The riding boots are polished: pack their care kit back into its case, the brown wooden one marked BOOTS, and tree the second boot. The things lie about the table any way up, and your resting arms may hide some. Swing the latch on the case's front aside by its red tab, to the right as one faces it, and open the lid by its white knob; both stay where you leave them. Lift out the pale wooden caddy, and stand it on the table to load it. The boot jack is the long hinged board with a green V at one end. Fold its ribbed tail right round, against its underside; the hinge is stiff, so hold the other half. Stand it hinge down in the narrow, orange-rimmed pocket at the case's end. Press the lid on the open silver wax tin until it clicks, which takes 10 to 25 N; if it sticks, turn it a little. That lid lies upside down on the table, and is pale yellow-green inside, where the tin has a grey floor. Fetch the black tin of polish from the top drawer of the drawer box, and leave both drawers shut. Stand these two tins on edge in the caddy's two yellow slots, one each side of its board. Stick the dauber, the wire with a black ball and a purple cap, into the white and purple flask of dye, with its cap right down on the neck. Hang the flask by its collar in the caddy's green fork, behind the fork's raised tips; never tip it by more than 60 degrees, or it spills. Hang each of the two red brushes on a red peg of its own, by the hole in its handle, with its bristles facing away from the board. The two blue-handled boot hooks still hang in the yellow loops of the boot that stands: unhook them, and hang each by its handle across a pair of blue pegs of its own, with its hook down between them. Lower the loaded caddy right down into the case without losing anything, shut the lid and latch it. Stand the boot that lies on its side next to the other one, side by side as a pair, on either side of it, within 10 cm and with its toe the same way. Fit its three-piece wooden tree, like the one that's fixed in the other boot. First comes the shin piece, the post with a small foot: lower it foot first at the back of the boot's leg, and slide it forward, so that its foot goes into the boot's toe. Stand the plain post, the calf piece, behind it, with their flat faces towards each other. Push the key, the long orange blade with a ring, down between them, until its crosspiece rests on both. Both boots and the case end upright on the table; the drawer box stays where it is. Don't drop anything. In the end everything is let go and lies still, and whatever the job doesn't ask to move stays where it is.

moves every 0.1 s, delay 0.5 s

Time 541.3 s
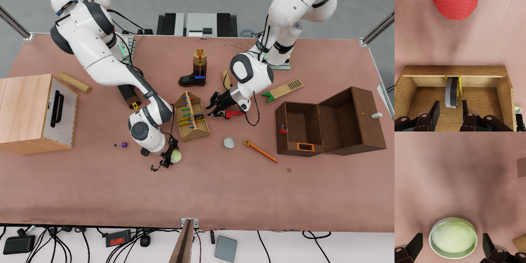C571 R469735293523597493532500595078e395621389 L512711349437577491520504402035e600579415

hold
hold
hold
hold
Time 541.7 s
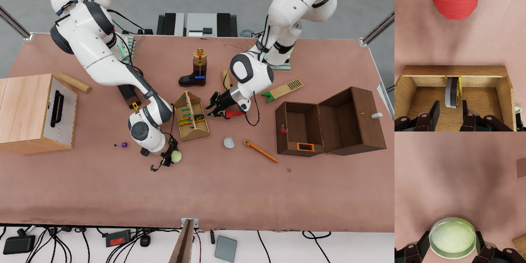C571 R469735293523597493532499595068e395621389 L512711349437577491520504402035e600579415

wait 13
R500489498 L499488507500502504500
R500477498 L497477513501504508500
R500462499 L495460523502507515500
R500450502500501499490 L494446529503508520500
R500438507501503497490 L495438529501508524500
R500431511502505495490 L496436528499508526500
R500424519504508492490 L496437524496506526540
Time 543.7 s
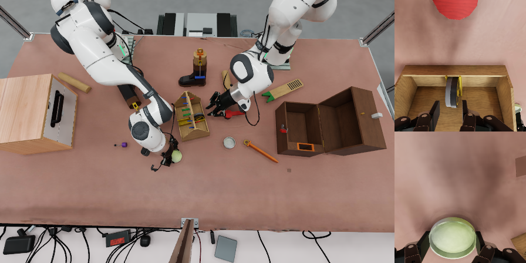C571 R470735293523597493532500595068e395621389 L512711349436576491519504402035e601578416

R498420525505511490490 L496439520495505526540
R498417532506514487490 L496440514493502526540
R498417537507515485490 L497441509492501526540
R498422542508517483490 L501443504490499525527
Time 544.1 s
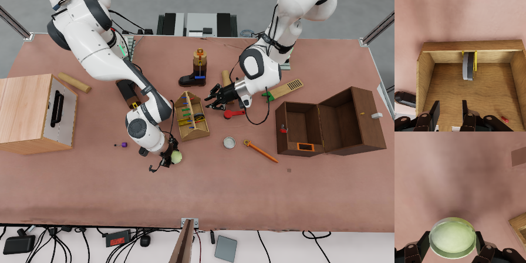C571 R471723290524597491533501594068e394616391 L509697356422562497510508401035e606573422

R499427544508518482490 L504444501488498525515
R499436544509519482490 L507450498488497523500
R499444544509520482490 L509455497488496521500
R499452543510519482490 L509466496491497517500
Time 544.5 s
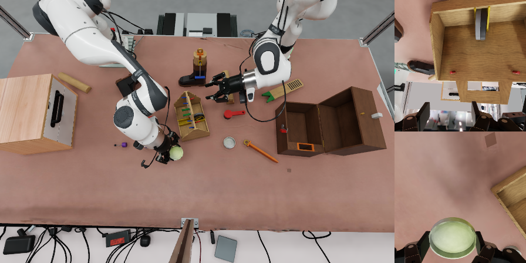C571 R474703291532594490541496591068e392606395 L507681361409542498504505400062e611569430

R499458541510519482490 L508474497493497513500
R494473532507514488490 L505483498496498509500
R494477531507515488490 L503488499498499506500
R496477532509516486490 L501492500500500504500
